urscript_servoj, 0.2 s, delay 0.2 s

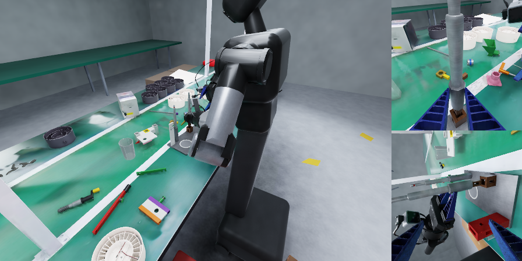R joints -8 -53 16 -100 -119 64 -84, 291 -113 170, 14 92 -38, -12 -36 -92, 103. L joints -6 41 -60 -121 -52 32 16, 322 -11 138, 77 -59 -26, -61 -79 0, 26. Camera -163 769 644, 41 -72 -56, -87 -50 0
servoj([-0.1432, -0.9230, 0.2727, -1.7440, -2.0816, 1.1193, -1.4642]) # right
rq_move(0) # right
servoj([-0.1097, 0.7089, -1.0493, -2.1150, -0.9129, 0.5542, 0.2822]) # left
rq_move(192) # left

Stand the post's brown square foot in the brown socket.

servoj([-0.0990, 0.7034, -1.0469, -2.1043, -0.9319, 0.5453, 0.2721]) # left
rq_move(255) # left
